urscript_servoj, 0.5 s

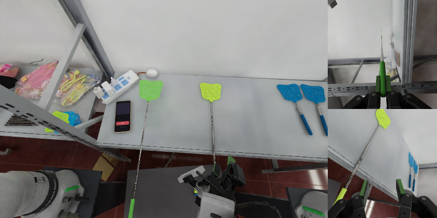R joints 93 12 5 -138 -49 104 88, 126 -109 141, 78 -33 -53, 31 -53 79, 55. L joints -5 -54 -141 -128 19 94 -57, -69 184 89, 100 0 2, 2 2 -100, 12. Camera 62 65 659, 43 6 -90, 8 -100 -3
servoj([1.6263, 0.2119, 0.0865, -2.4118, -0.8536, 1.8070, 1.5345]) # right
rq_move(101) # right
servoj([-0.0810, -0.9423, -2.4667, -2.2335, 0.3236, 1.6482, -0.9928]) # left
rq_move(222) # left

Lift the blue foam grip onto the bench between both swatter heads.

servoj([1.7777, 0.4503, 0.1687, -2.3029, -0.8924, 1.6120, 1.5933]) # right
rq_move(103) # right
servoj([-0.0975, -0.9012, -2.4539, -2.2741, 0.3254, 1.6604, -1.0120]) # left
rq_move(255) # left
